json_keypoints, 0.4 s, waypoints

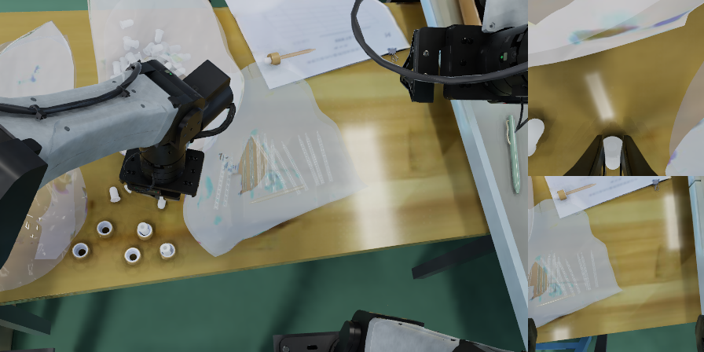R 278 -299 314, 46 -1 -89, 1 -100 2, 98. L 252 9 20, -7 1 -100, -21 -98 0, 13. Camera -1 -6 719, 36 -18 -91, -7 -98 17
{"right": {"points": [222.8, -297.6, 420.8, 277.5, -240.0, 313.2, 278.1, -358.2, 315.2]}, "left": {"points": [260.0, 7.3, 139.3, 248.4, -7.5, 19.7, 255.4, 24.6, 19.5]}}

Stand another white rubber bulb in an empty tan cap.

{"right": {"points": [222.7, -297.5, 420.9, 277.3, -239.9, 313.3, 278.0, -358.1, 315.3]}, "left": {"points": [247.9, 11.4, 167.9, 246.4, -3.6, 48.1, 252.0, 22.4, 47.8]}}
